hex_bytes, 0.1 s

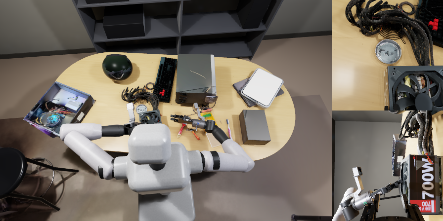R 16 1181 547, -97 -1 23, -1 100 0, 43. L -210 1231 526, 4 87 49, 97 -14 18, 9. Camera 1332, -2 89 45, 100 2 0

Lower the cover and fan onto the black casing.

8008008008008008006127F17FF813800800800FFF
